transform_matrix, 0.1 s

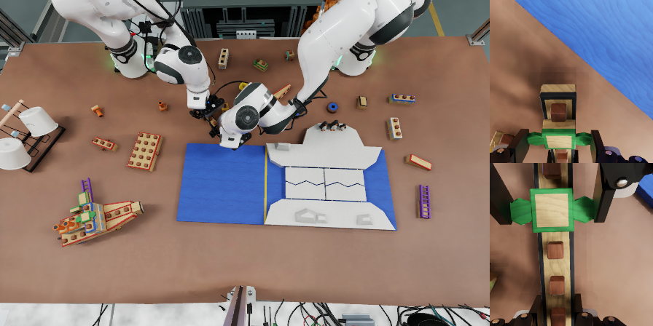R 280 -156 21, 1 -1 -100, 66 -75 1, 32. L 349 -95 45, -37 -35 -86, 66 -75 2, 63. Camera 826 30 936, -33 -2 -94, 0 100 -2
right matrix: 0.752 0.659 0.006 0.280 0.659 -0.752 -0.011 -0.156 -0.003 0.012 -1.000 0.021; gripper: 0.032
left matrix: 0.657 0.659 -0.366 0.349 0.561 -0.752 -0.346 -0.095 -0.503 0.022 -0.864 0.045; gripper: 0.063

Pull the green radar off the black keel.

right matrix: 0.751 0.660 -0.027 0.268 0.659 -0.752 -0.025 -0.161 -0.036 0.001 -0.999 0.007; gripper: 0.000
left matrix: 0.655 0.662 -0.364 0.350 0.564 -0.749 -0.347 -0.098 -0.502 0.022 -0.865 0.047; gripper: 0.023
